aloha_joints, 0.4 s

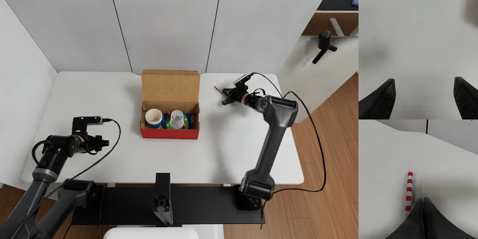R joints -15 137 -73 -73 -46 31, 521 -282 16, 69 53 -49, 61 -79 0, 0. L joints -5 45 -27 1 51 -8, 173 290 170, 42 0 -91, 1 -100 1, 59. Camera -143 -25 933, 48 -2 -88, -1 -100 1
[-0.088, 0.778, -0.465, 0.022, 0.889, -0.131, 0.60, -0.263, 2.388, -1.277, -1.272, -0.803, 0.546, 0.00]

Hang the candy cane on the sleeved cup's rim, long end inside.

[-0.088, 0.778, -0.465, 0.022, 0.889, -0.131, 0.61, -0.262, 2.386, -1.271, -1.267, -0.804, 0.541, 0.44]
